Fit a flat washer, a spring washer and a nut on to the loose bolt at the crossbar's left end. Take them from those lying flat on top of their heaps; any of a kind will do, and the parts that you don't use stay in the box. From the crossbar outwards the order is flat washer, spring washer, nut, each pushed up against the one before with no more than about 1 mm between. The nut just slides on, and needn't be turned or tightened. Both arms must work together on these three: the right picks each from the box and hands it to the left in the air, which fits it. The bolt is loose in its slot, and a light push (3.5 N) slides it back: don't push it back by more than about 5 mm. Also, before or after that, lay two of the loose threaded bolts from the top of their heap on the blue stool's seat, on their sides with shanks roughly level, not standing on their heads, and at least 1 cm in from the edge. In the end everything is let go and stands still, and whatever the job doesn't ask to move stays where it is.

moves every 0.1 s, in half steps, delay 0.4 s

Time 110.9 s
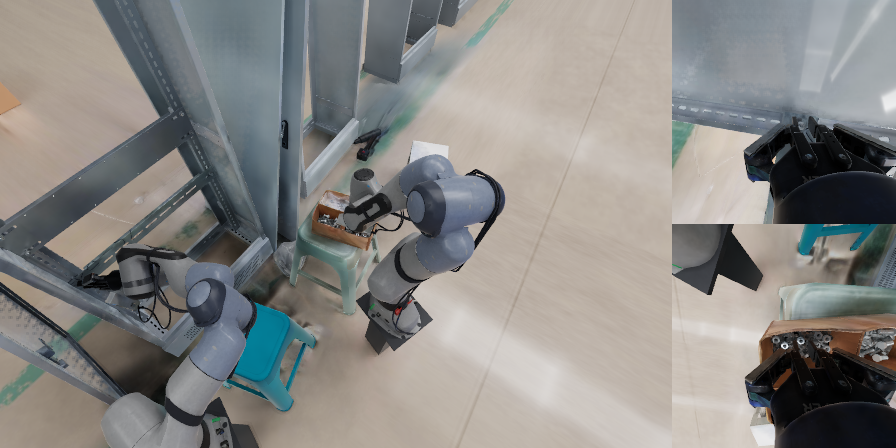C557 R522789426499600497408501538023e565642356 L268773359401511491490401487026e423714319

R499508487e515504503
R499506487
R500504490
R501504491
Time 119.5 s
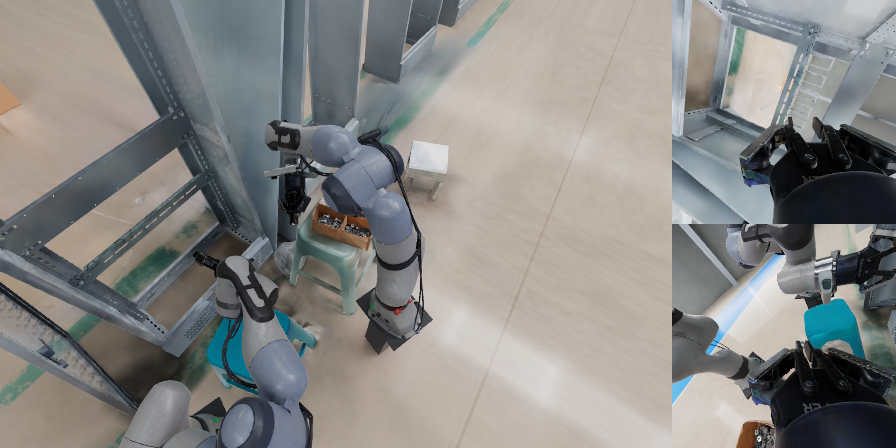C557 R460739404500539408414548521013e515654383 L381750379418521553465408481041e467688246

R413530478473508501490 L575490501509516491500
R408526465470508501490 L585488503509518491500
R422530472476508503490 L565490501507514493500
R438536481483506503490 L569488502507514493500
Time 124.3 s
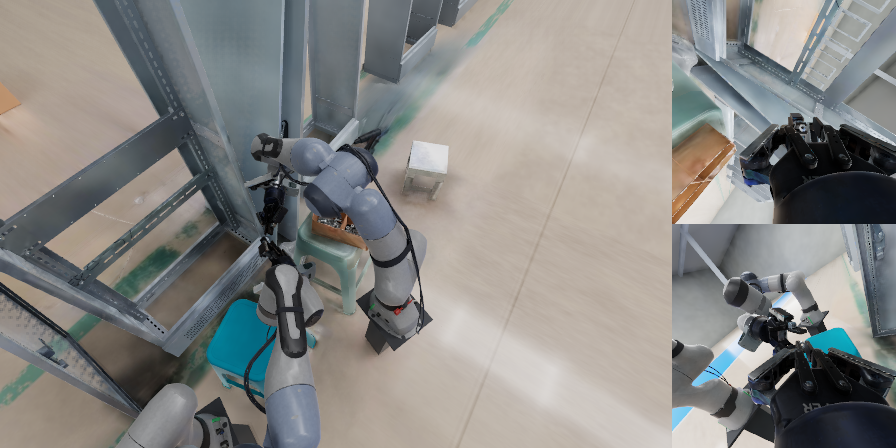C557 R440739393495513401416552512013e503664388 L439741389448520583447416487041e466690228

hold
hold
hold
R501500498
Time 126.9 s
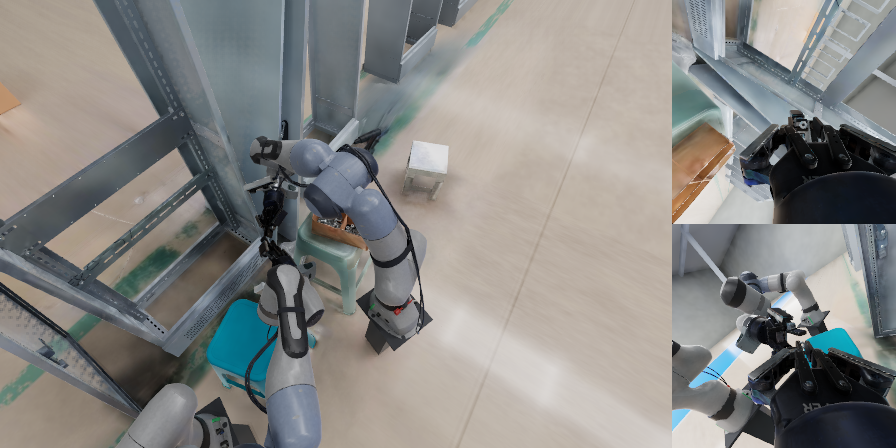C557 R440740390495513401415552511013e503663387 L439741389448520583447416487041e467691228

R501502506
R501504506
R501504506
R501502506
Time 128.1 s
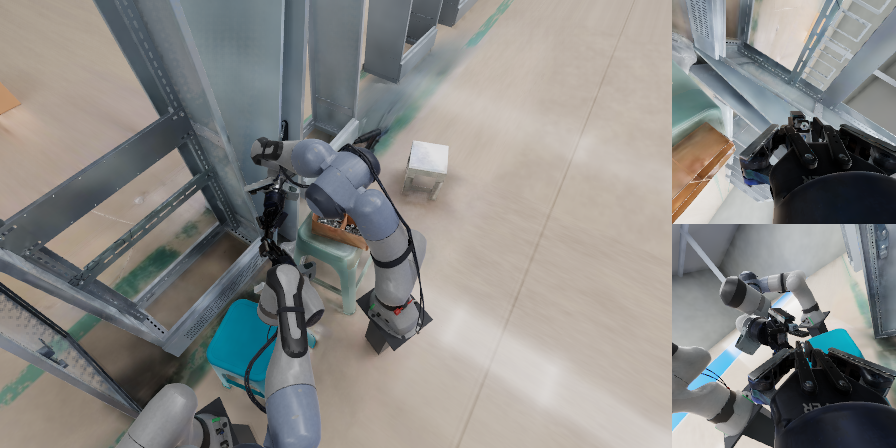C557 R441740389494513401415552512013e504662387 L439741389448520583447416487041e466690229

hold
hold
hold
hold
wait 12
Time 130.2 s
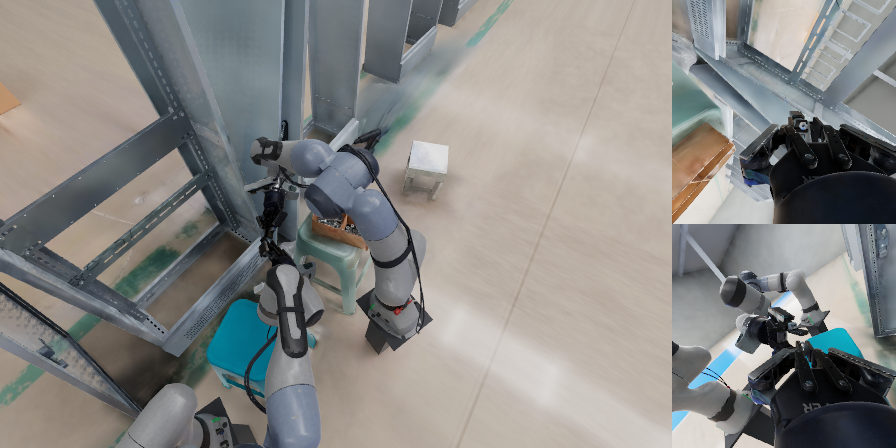C557 R440740390495513401416552511012e504663387 L439741389448520583447416487041e466690228

L499500502500500500460
L499500502500500500460
L500500500500500500460
L500500500500500500476
L500500500500500500487
L500500500500500500487
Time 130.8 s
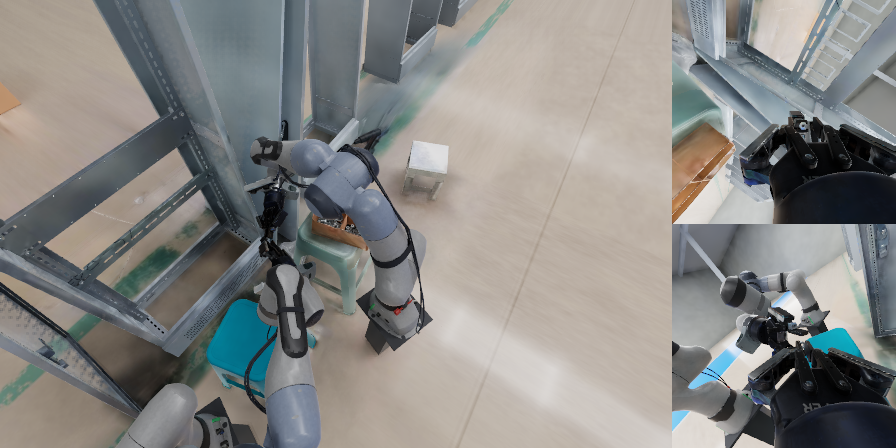C557 R440740390495513401416552511012e504663387 L439741389447520583447416487024e466690228

L500500500500500500487
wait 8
R501498498500500500532
R501498498500500500532
R501498498500500500532
R500500500500500500521
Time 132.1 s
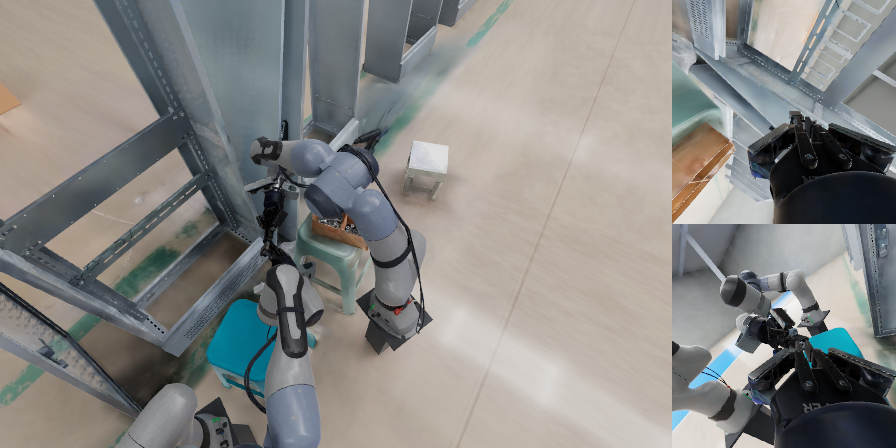C557 R441740390495513401416552511012e504663387 L439741389447520583447416487013e466690228

R500500500500500500509
hold
hold
hold
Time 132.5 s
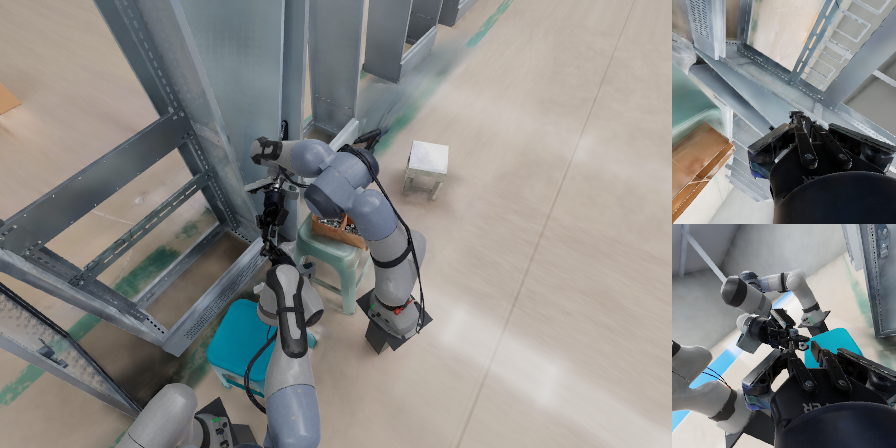C557 R441740390495513401416552511044e504663387 L438741389447520583447416487013e466690228

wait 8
R499498516 L499504487
R500496532 L498506472
R512500550512498501500 L469512464499494502490
R524506563520496502500 L440516460496488502490
R532512566527494504500 L418518464495482504490
R535516558531494505500 L403518474495480504490
R534518548533494506500 L401518485493478503490
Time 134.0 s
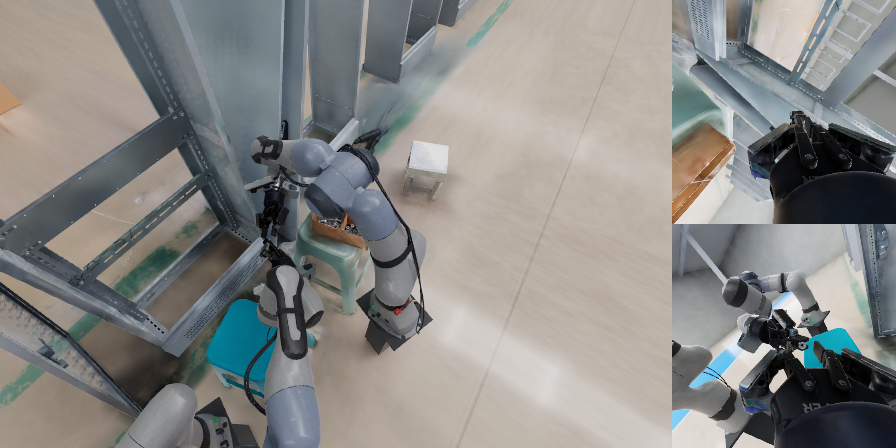C557 R441739392495515401415552512044e504663387 L438742387447520583447416487013e466690227

R537516538535494505500 L399520491491478503490
R526508523527496504500 L426516497492484501490
R528506519527496504500 L426518502492484501490
R532510517528496505500 L421520501492482501490
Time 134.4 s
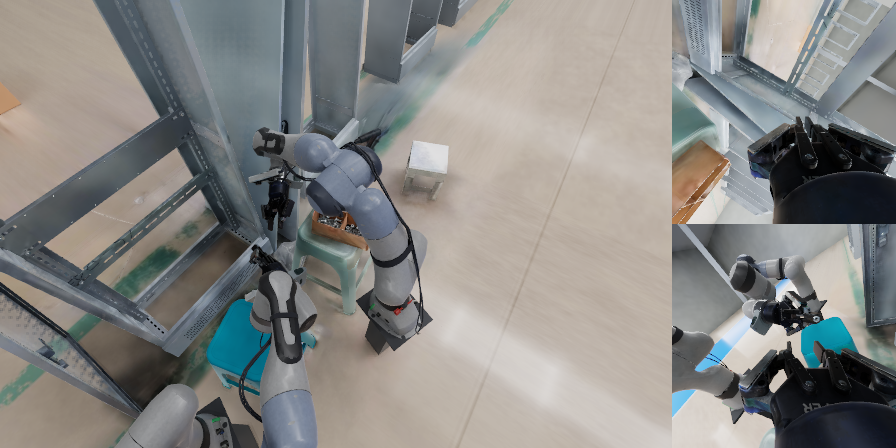C557 R447742401498528404414549516044e506662388 L425744382440520577451414484013e466690226

R538518519533494506500 L411524499491480503490
R531512507525496506500 L431522498492484501490
R534510507524498507500 L430526500489482502490
R538512509527496507500 L425526499489482502490
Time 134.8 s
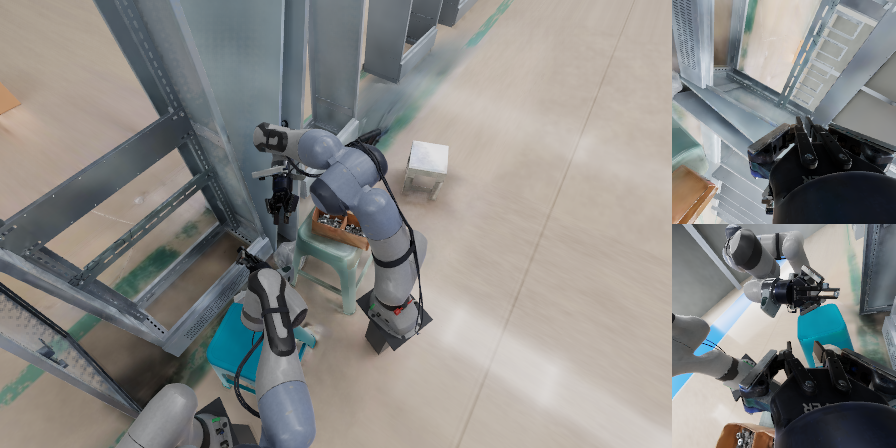C557 R451744407500542409413544520044e509659387 L413745381433520572454413482013e466690230

R543516515531496507500 L413528498489480502490e503494556
R535510505523498506500 L432524499490484500490e501496547
R535508505524498507476 L427526500492482501490
R539512507527496507476 L425526499492482501490
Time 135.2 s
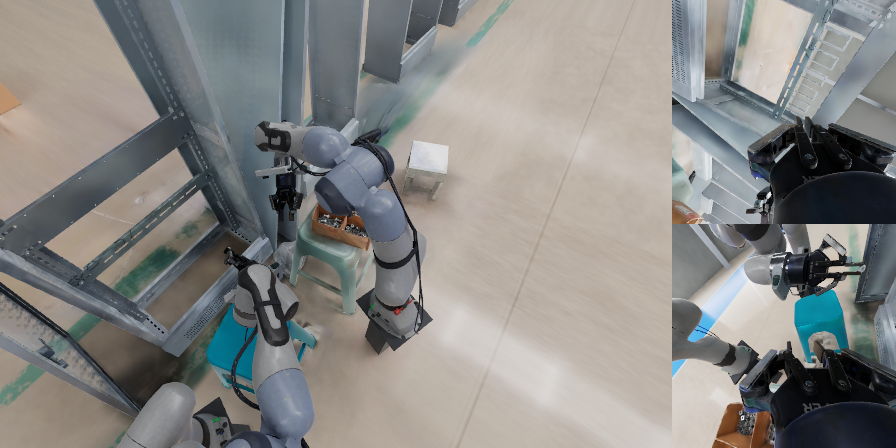C557 R455746412502554416411539523044e513655384 L402747381427520565458411480013e467689235

R542516513531494507476 L415528499491480503490
R534510504523496506491 L434524500492484501490
R535508502523496506500 L428524501492482501490
R539510507526496508500 L427522503493482503490
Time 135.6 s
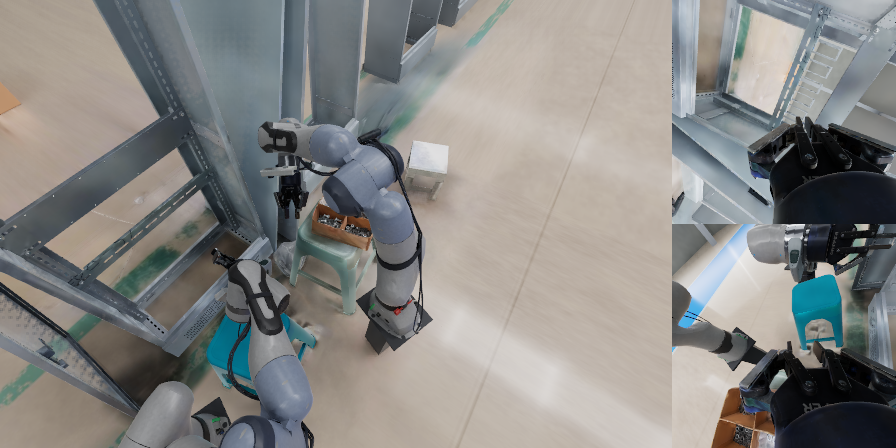C557 R460748416503566425410534526028e518652381 L390749380421521558462410480013e468689241

R541516514530494509500 L417524503493480503490
R534510504521496508500 L437520507494484501490
R535508502521496508500 L432518511493482503490
R537510506526496508500 L429518514494482505490
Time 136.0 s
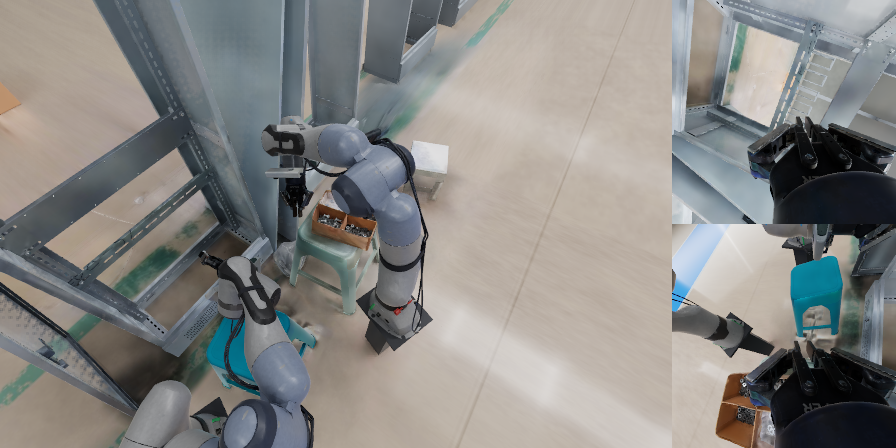C557 R464751421504576435408528528019e524648377 L378751379416521551465408480013e468690248

R542514513530496509500 L419520512494480505490
R533510501521498508500 L438518513495484504490
R534508500521498508500 L432518514495482504490
R537510504524496507500 L426516515494482505490
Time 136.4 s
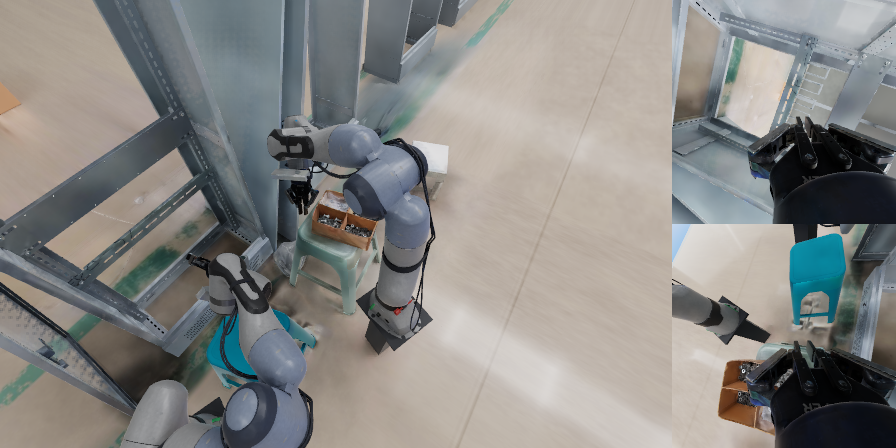C557 R469753425504584446407522528019e531645374 L367754378412521543468407480013e467690256

R539514510529496508500 L418518513493480507490
R530510499521498508500 L436516514495484507490
R530510499521500508500 L431518515495484507490
R534510504526500508500 L425516513495482507490
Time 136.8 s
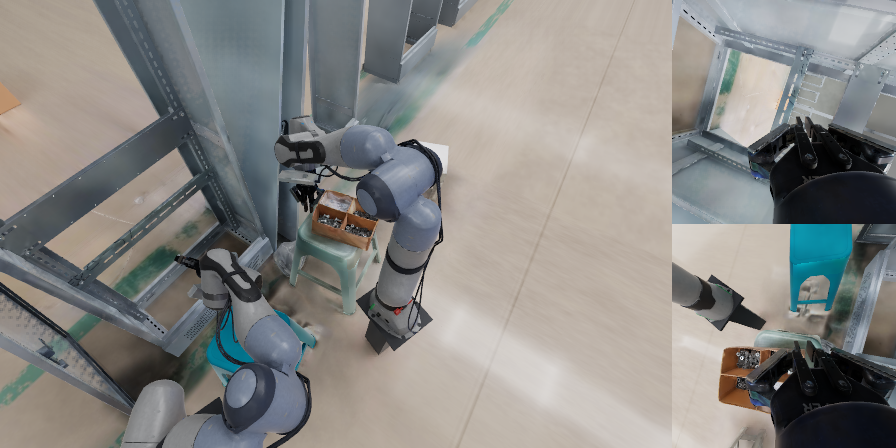C557 R474755430503591459405516528019e539643371 L355756377408521534471406480013e465691265

R539512510531500507500 L413518513494480508490
R532510500521502508500 L431514515495486507490e486544566
R533512498521502508500 L427516517494484508490e481550569
R535516505524502507500 L423516517495484511490
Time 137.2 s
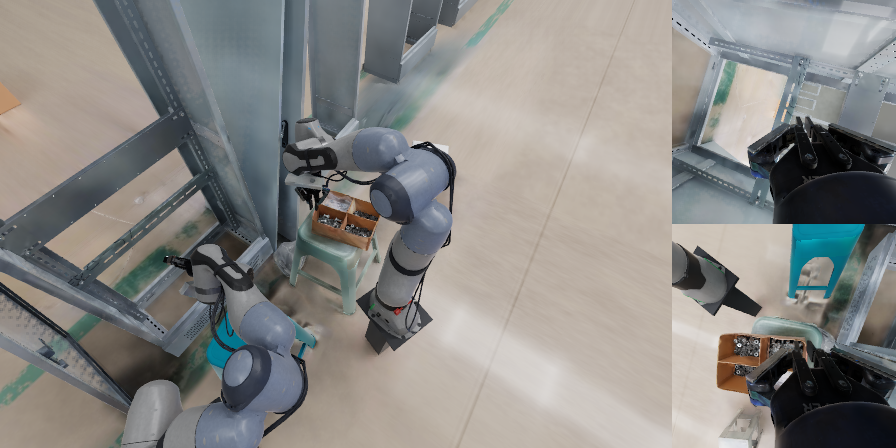C557 R479757434502596472404510525019e546642369 L344758377406521526474405481013e462692274

R542522513530500509500 L414518515495482511490
R533518501521502508500 L431518515496486509490
R526538494516504509500 L425518516494486508490
R520558492513504506500 L421518516493484510490
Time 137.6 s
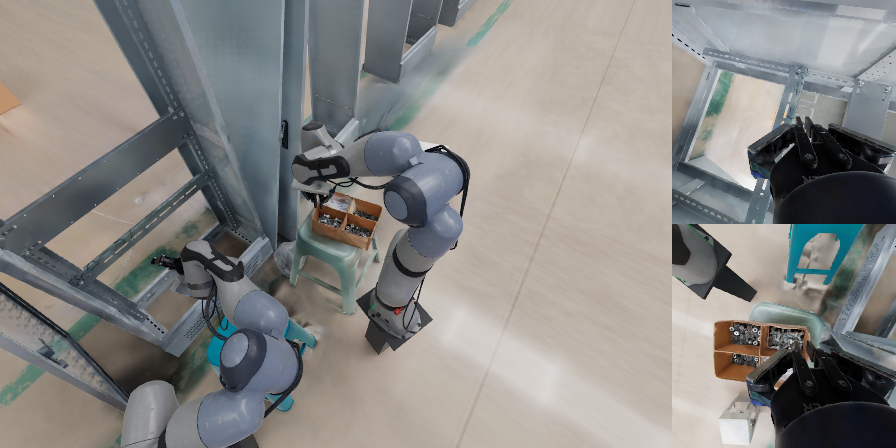C557 R483759438501599485403504523019e553642366 L333759376403520517477404482013e458694283

R518580495514504505500 L410520513493480510490
R516570494510504502500 L429520514494484508490
R513570495504506501500 L423524512495486507490
R511566498501506498500 L419524507495486507490
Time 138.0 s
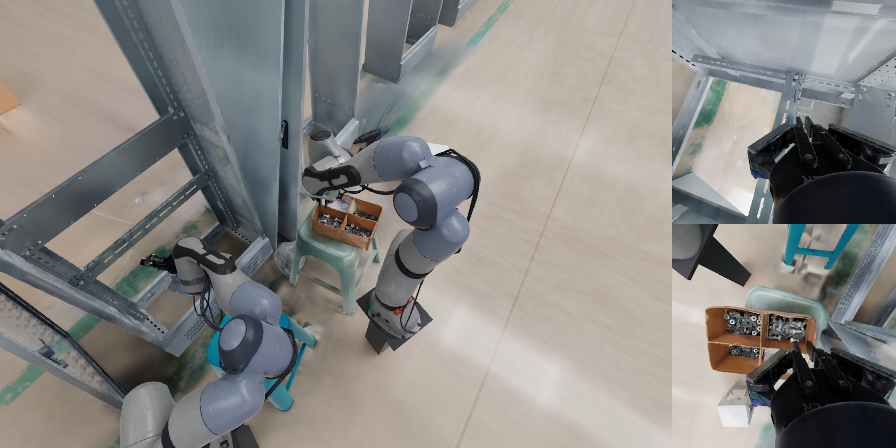C557 R487764441498600497402498521019e556642364 L322761376402517509481403483013e454698292

R509570501500506497500 L411524501494484508490
R506558502500506497500 L429522504495488507490
R503548500498506499500 L427526500495490507490
R500540497497506500500 L424528493497492505490
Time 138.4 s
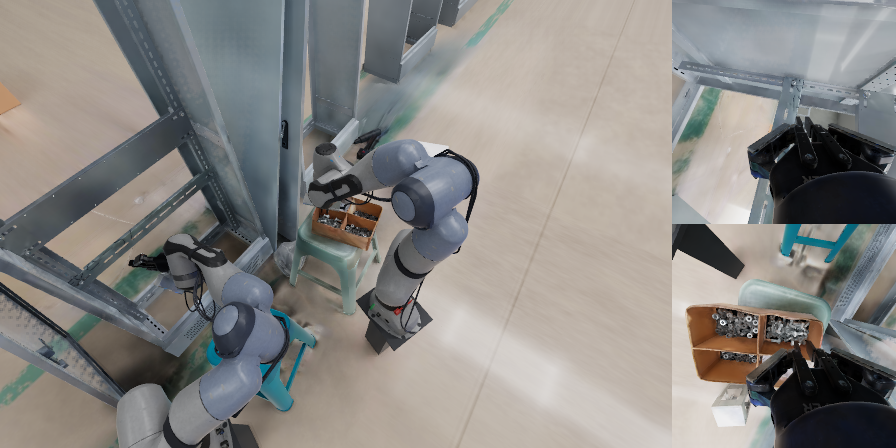C557 R488773440496600501402495520019e554642365 L311763375401515501485403484013e448701300

R497534493496506502500 L416530488497492505490
R497528491495506504500 L433528495498494503490
R497522491495504504500 L434530493
R497518491495504504500 L440530495e472556529
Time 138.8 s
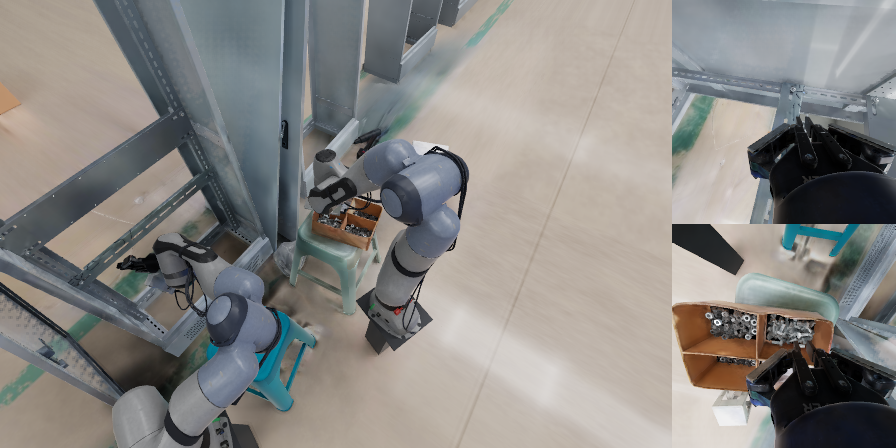C557 R489779442498600503402497521019e550642368 L300765373401513494488402485013e442704307

R497514491495504504500 L444530493e474556526
R497514491495506504500 L450526494500500503490
R497514491495506504500 L456520496
R497514491495506504500 L462516498
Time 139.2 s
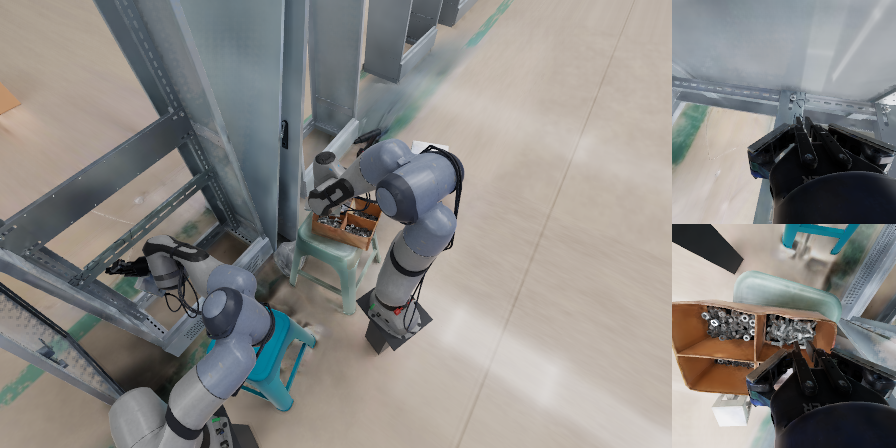C557 R489780442498600503402497521019e548642369 L290767369401513491489402486013e437708311

R497514491495506504500 L467516502
R497514491495504504500 L469514503
R497514491495504504500 L469514503
R499512492 L472512505505502503490
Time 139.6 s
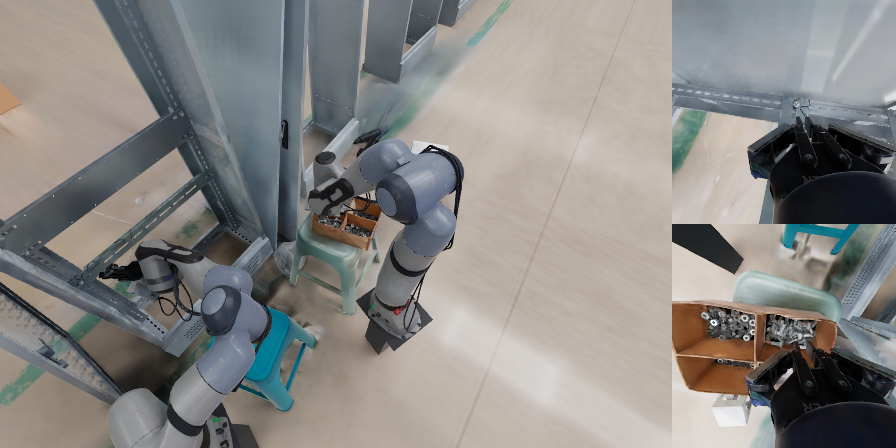C557 R489780442498600503402497521019e548642369 L285770366401513490489401488013e435711313

R500512493 L473514503505502503490
R500510493 L473514503505502503490e482524512
R497510493 L475514504505502503490e482520512
R497510493 L478512507505502503490
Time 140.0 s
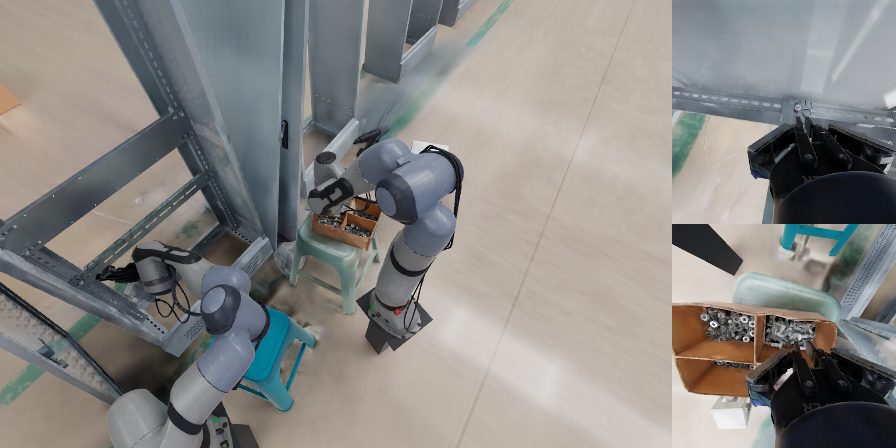C557 R489781441497600502402497521019e547642369 L282771365401513490489401488013e433713314

R497510493 L483512510505504503490
R499510494 L486512512503504502490
R499510494 L486512512
R499510494 L486512512
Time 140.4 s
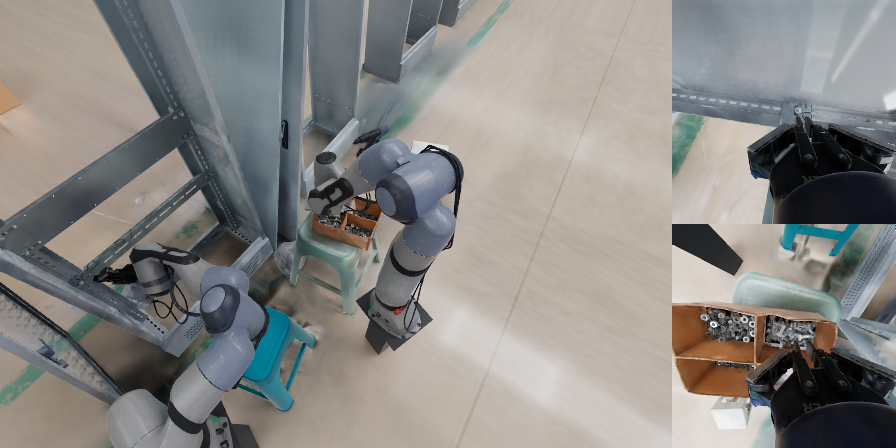C557 R489781441497600502402497521019e547642369 L280771363401512489489401488013e433714314

R499508494 L486512512
R499506494 L486512512
R501506496 L486512512
R500506497 L488510511
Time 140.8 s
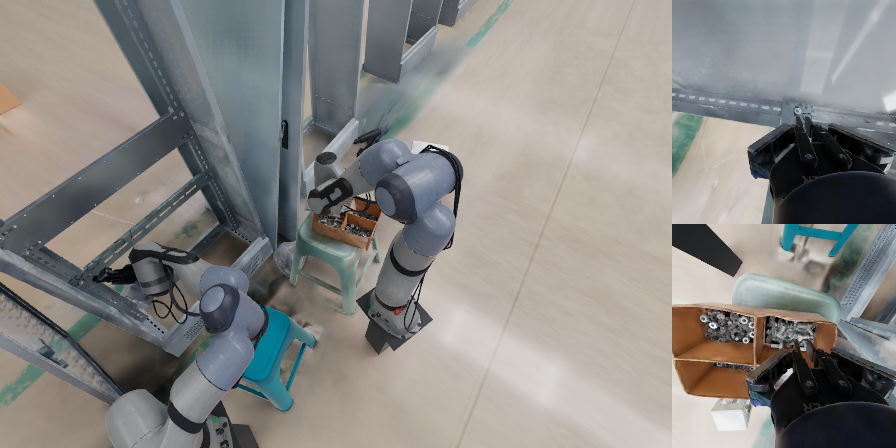C557 R489781441497600502402496522019e547642369 L280771364401512489489401487013e432714315

R500506497 L490510508
R500506497 L495506504
R498506496 L499504502
R498506496 L502502501
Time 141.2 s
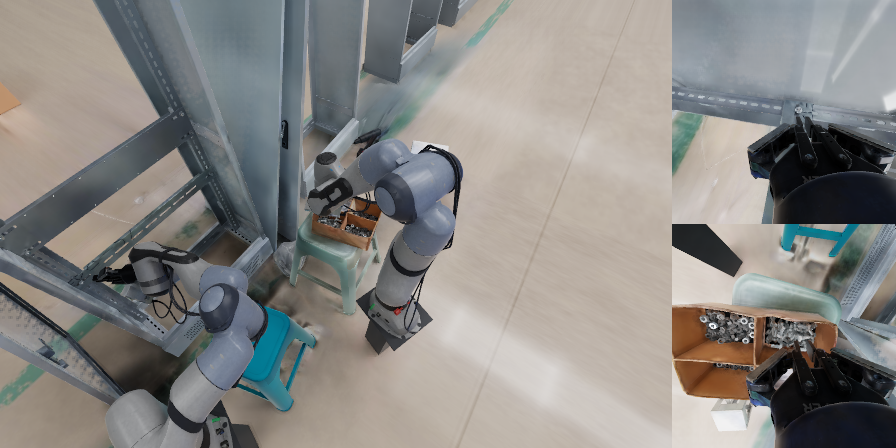C557 R489781441497600501402496522019e547642369 L279771365401512490489401486013e432714315

R500506497
R500504497
R500504497
R500504497
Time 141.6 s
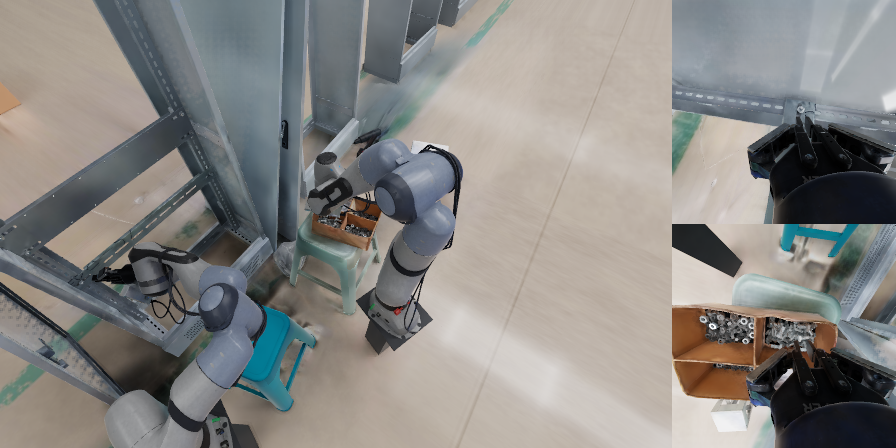C557 R488782441496600501403496522019e547642369 L278772365401511491490401487013e431715316

R500504497
R500504497
R500504497
hold
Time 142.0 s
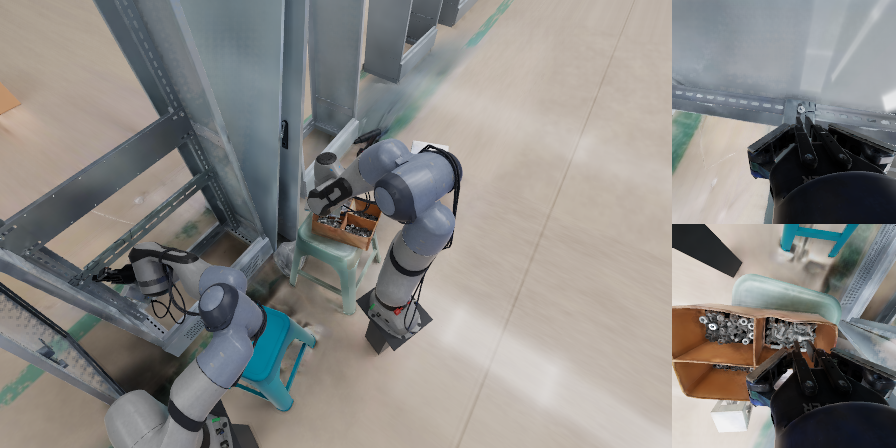C557 R488782441496600501403496522019e547642369 L278772365401511491490401486013e431716316

hold
hold
hold
hold
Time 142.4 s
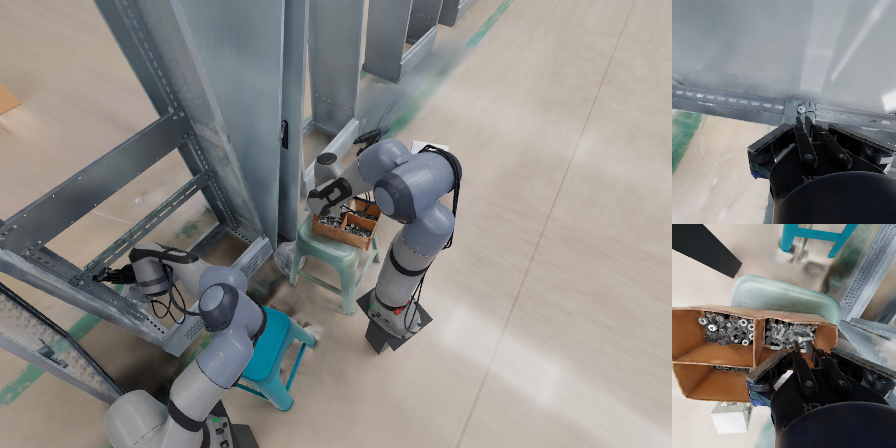C557 R488782440496600501403496523019e547642369 L278773365401511491490401486013e431716316

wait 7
R500502500 L496498495
R500506500 L492498490
R500514500 L487500481
R500520500 L481500472
R502524501 L475500466
R502526501 L473498462
R502524501 L474498464
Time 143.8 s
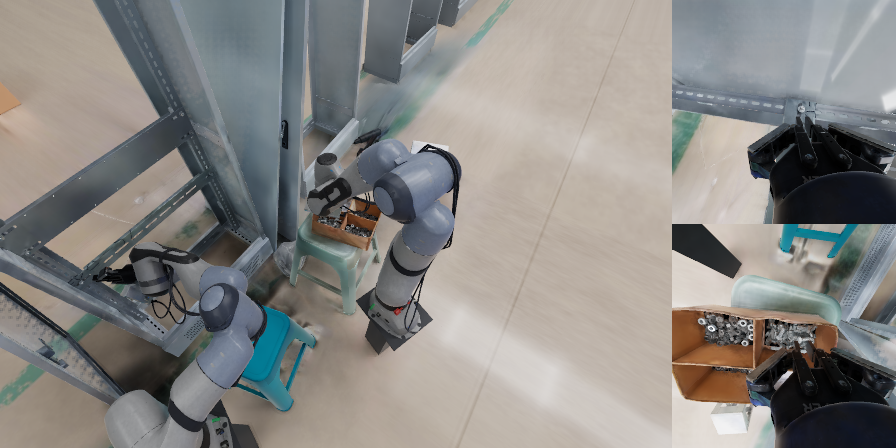C557 R488783440495600501403495523019e546642370 L278773365401511491490401486013e431716316

R500522500 L477498467
R500516500 L483498476e491492503
R500512500 L486498478e491488503
R500512500 L486498478
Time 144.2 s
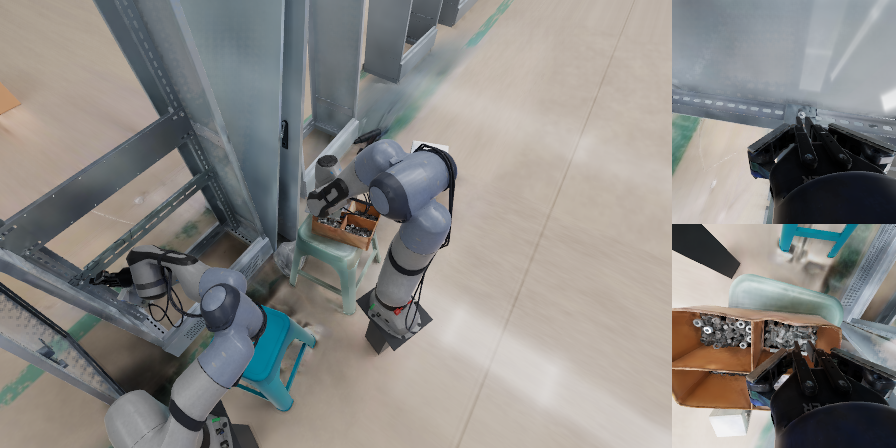C557 R488786440495600501403495523019e543643371 L276773361401511491491401486013e430718316

R500510500 L487498481
R500512500 L487498481
R500512500 L487498484
R500512500 L489500488
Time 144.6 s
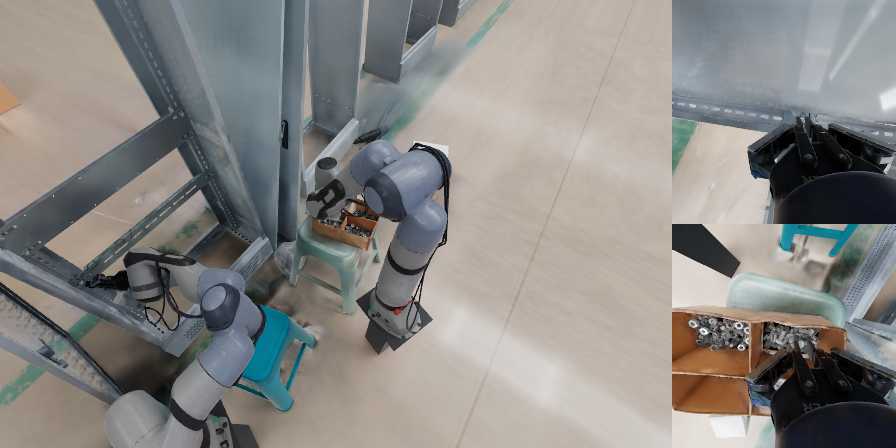C557 R488788440496600501403496523019e541643371 L274773359401509492492401487013e430719317

R500510500 L491500489
R500510500 L492498490e491480503
R500508500 L494498491e491480503
R500506500 L494500491
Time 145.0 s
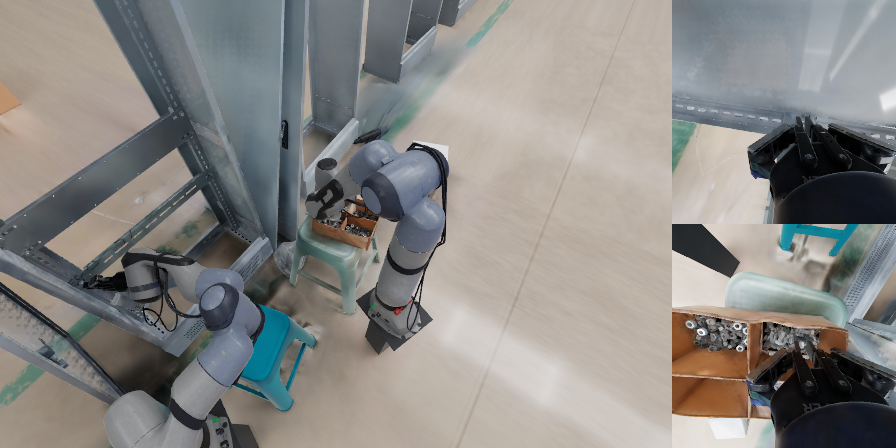C557 R488789441496600501403496523019e540643372 L273773358401510491491401487013e429719317

L496500492
L496500492
L496500492
L496500492
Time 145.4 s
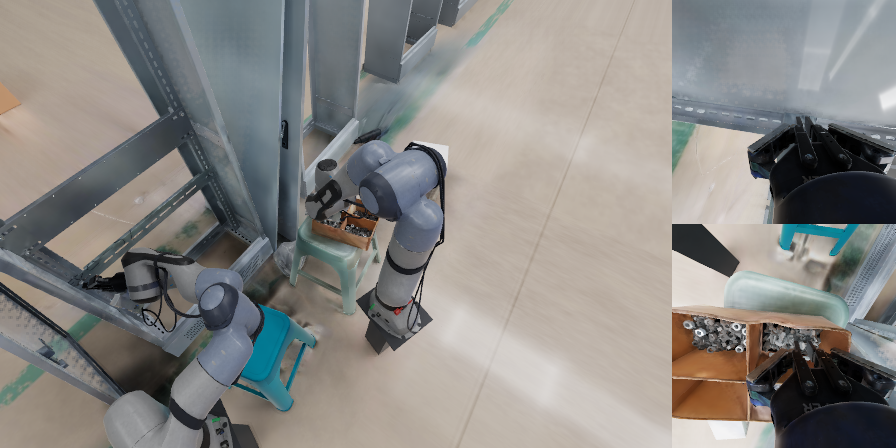C557 R488790441496600501403496523019e539643372 L272773358401509492492401487013e429719317

L496500492
L499500494
hold
hold
hold
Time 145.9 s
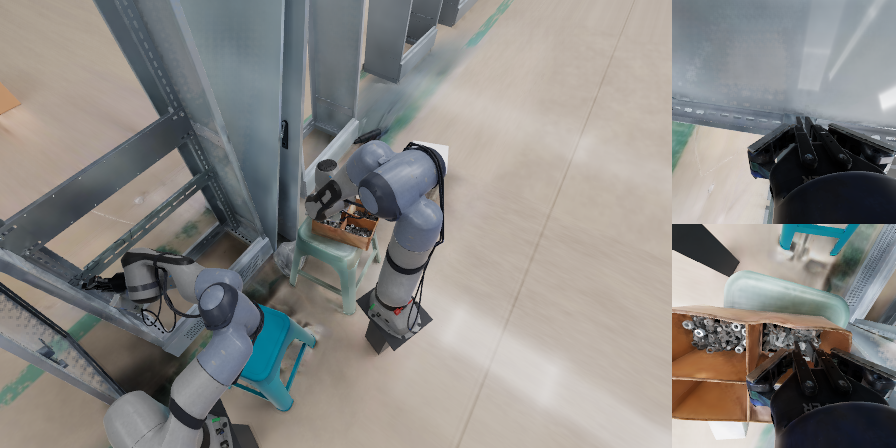C557 R488790441496600501403496523019e538643372 L272773357401509492492401487013e428718317

hold
hold
hold
hold
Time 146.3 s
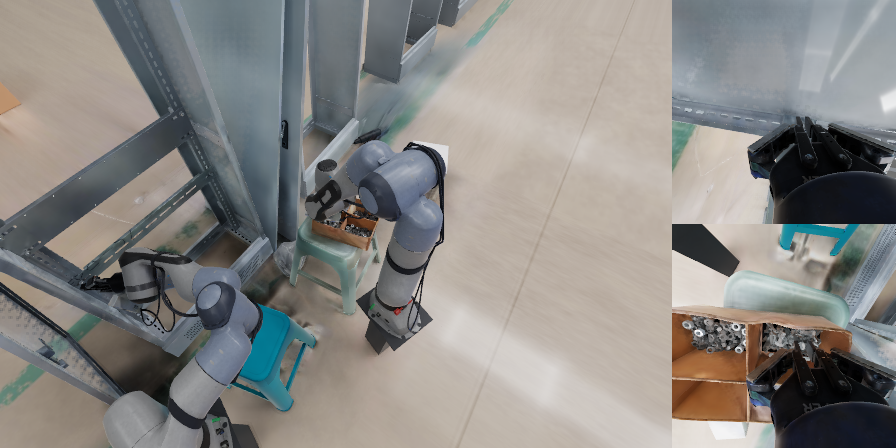C557 R488790441496600501403496523019e538643372 L271773357401511491491401486013e428717317

L502502497
hold
R500500500500498497481 L501502498
R500500500500498497481 L499502502
R500500500500498497482
R507496497500500497494
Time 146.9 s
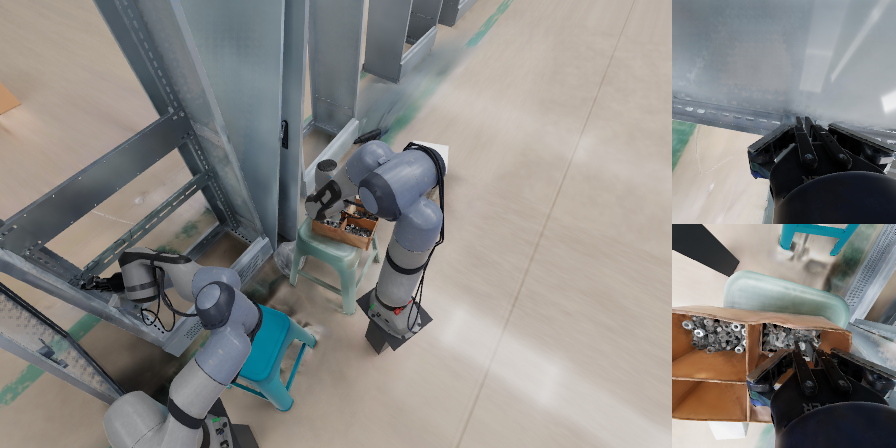C557 R488790441496600501403496523019e538643372 L271773357401511491490402486013e428716317

R507498497
R507498497e497500500
R507498497
R507498497
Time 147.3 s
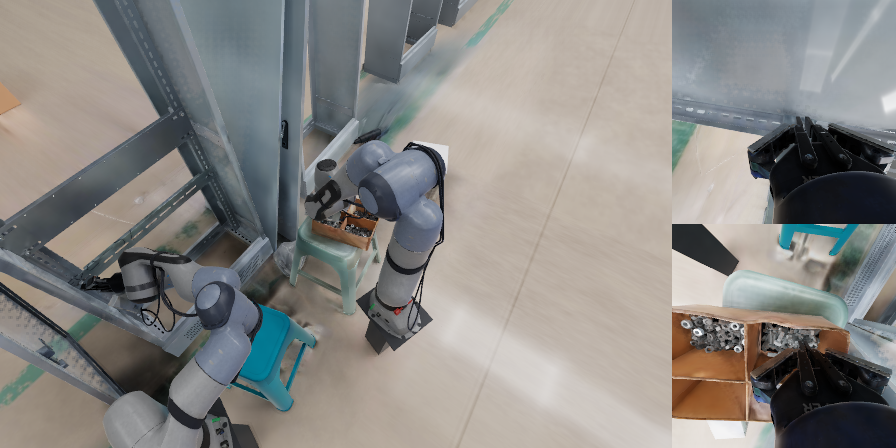C557 R488790441496600501403495522004e538643372 L271773357401511491490402486013e428716317

R507498497
R507498497
R507498497
R507498497 L496500502
R507498497 L496500502
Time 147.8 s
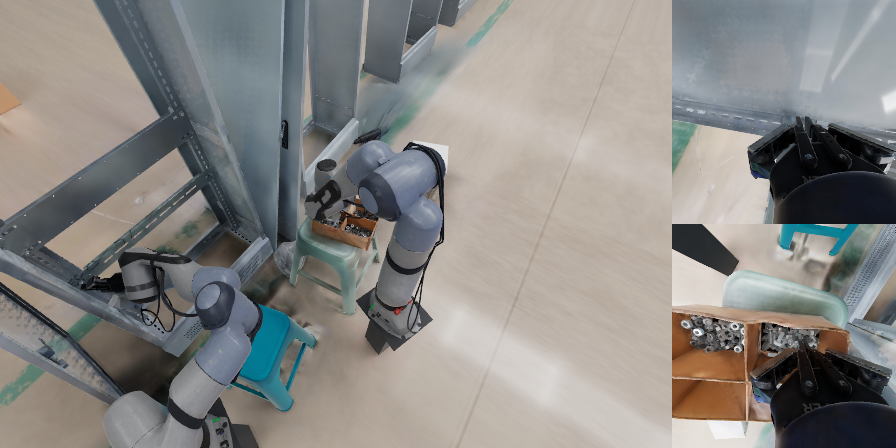C557 R488790441496600501403495522004e538643372 L272773357401511491490401486013e428716317

R507498497 L495500504
R507498497 L497500505
R507498497 L498500506
R506498499 L498500506
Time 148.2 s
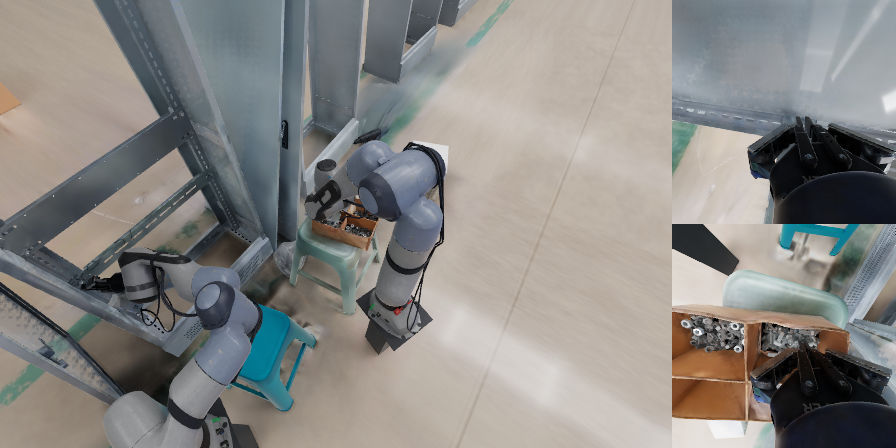C557 R488790441496600501402496522004e538643372 L271773357401511491490401486013e427716317

R506498499 L498500506
R506498499 L498500506
R506498499 L498500506
R506498499 L499500504
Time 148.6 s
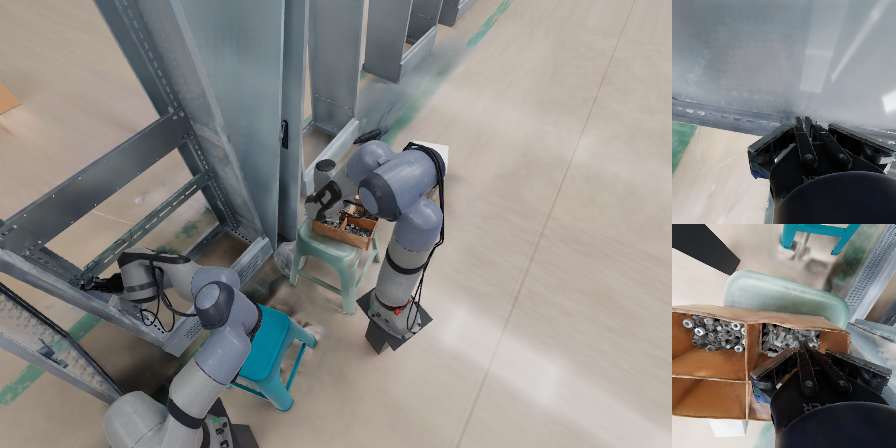C557 R488790441497600501402497522004e538643372 L271773356401512491490401486013e427716318

R506498499 L498500503
R506498499
R506498499
R506498499 L496500502
R506498499 L496500502
R506498499
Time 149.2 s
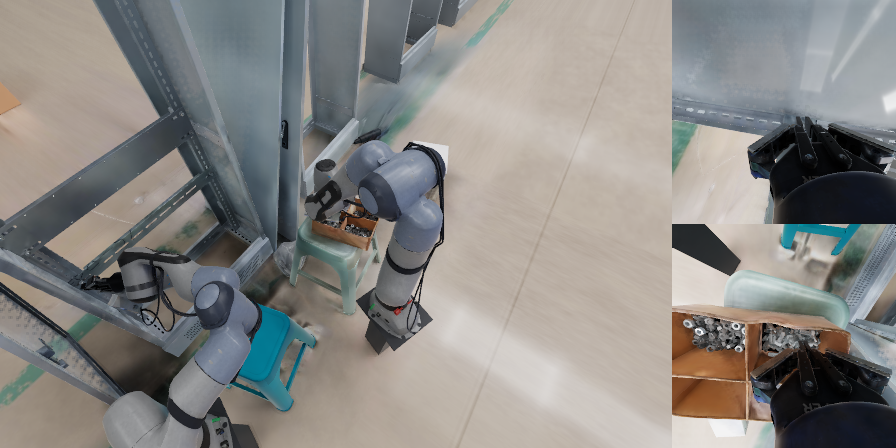C557 R488790441497600501402497522004e538643372 L271773357401512491490401486013e427716318

R504498498
R504498498
R504498498
R504498498
R504498498
R504498498
R504498498
R504498498 L499500502
R504498498
R504498498
R504498498
R504498498
R504498498
R504498498
R504498498
R504498498
R504498498 L497500500
R504498498
R504498498
R504498498
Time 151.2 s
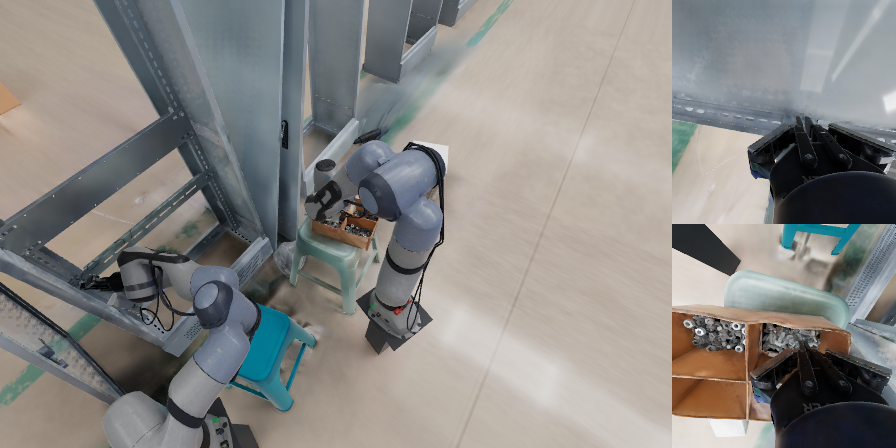C557 R488790441497600501403497522004e538643372 L270773358401512491490401486013e426716318

R504498498
R504498498
R504498498
R504498498
R504498498
R504498498
R504498498 L499498502
R504498498
R504498498
R504498498
R504498498
R504498498
R504498498
R504498498
R504498498
R504498498
R504498498 L499500502
R504498498
R504498498
R504498498
R504498498
R504498498
R504498498
R504498498
R504498498
R504498498
R504498498 L499500502
R504498498 L496500502
R504498498
R504498498
R504498498
R504498498
R504498498
R504498498
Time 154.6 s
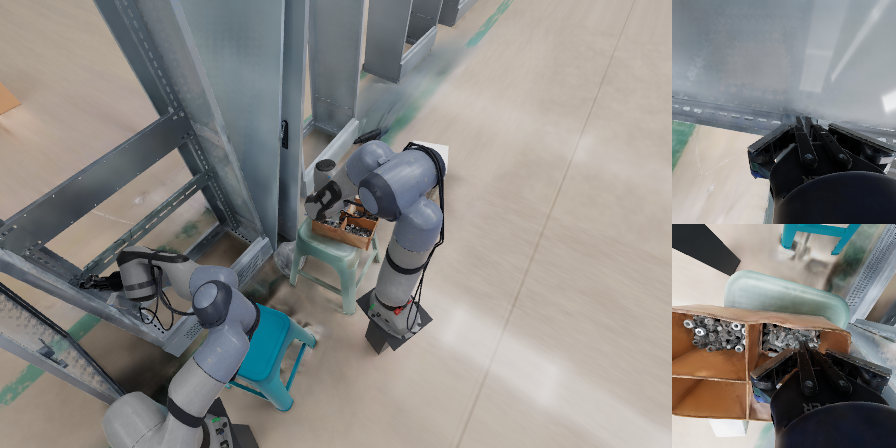C557 R488790441497600501403497522004e538643372 L269773358401511491490401486013e425717318

R503498500
R504498498
R504498498 L500500500
R504498498 L496500502
R503498500
R503498500
R503498500
R503498500
R503498500
R503498500
R503498500
